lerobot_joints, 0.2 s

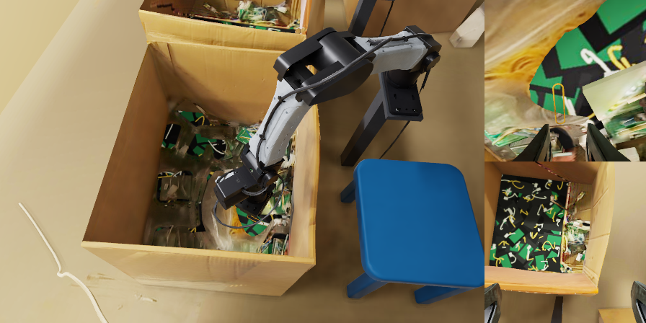R joints -13 77 98 -84 -7 -11, 275 -252 729, 46 2 -89, 0 -100 -2, 98. L joints 37 159 88 -17 -5 64, 322 474 187, -1 10 -100, -44 -89 -8, 28. Camera 335 753 1014, 3 -45 -89, -100 -8 0
{"right_j1.pos": -12.9, "right_j2.pos": 77.1, "right_j3.pos": 98.0, "right_j4.pos": -84.1, "right_j5.pos": -6.9, "right_j6.pos": -11.2, "right_grip.pos": 100, "left_j1.pos": 37.1, "left_j2.pos": 158.6, "left_j3.pos": 88.1, "left_j4.pos": -16.7, "left_j5.pos": -4.9, "left_j6.pos": 63.6, "left_grip.pos": 29}

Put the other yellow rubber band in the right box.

{"right_j1.pos": -12.9, "right_j2.pos": 77.1, "right_j3.pos": 98.0, "right_j4.pos": -84.1, "right_j5.pos": -6.9, "right_j6.pos": -11.2, "right_grip.pos": 100, "left_j1.pos": 38.1, "left_j2.pos": 160.3, "left_j3.pos": 89.5, "left_j4.pos": -16.1, "left_j5.pos": -5.9, "left_j6.pos": 64.2, "left_grip.pos": 28}
